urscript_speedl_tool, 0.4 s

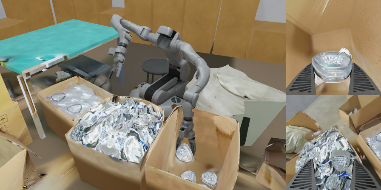R -222 805 1428, -26 67 -69, -55 49 68, 119. L 293 1163 1009, -1 96 -30, -83 16 54, 114. Camera 1552, 0 56 83, 100 0 0

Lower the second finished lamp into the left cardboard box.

speedl(in_tool([0.000, 0.000, 0.000, 0.00, 0.00, 0.00]), a=5) # right
rq_move(1) # right
speedl(in_tool([-0.027, 0.017, 0.096, 0.03, 0.06, 0.17]), a=5) # left
rq_move(91) # left
